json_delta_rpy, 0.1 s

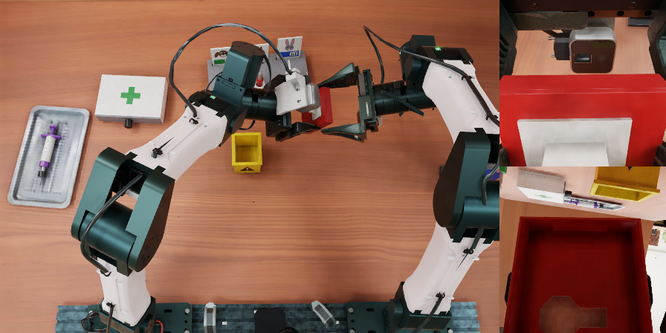R 381 -111 165, 0 94 -34, -99 -4 -11, 89. L 383 -88 149, 9 -90 -43, -99 -4 -12, 68. Camera 22 29 897, 32 1 -95, -1 -100 -1

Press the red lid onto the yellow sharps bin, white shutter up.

{"right": {"position": {"x": 0.7, "y": -2.1, "z": -0.4}, "rotation": {"roll": 0.0, "pitch": -0.3, "yaw": -0.1}, "grip": 0.94}, "left": {"grip": 0.59}}
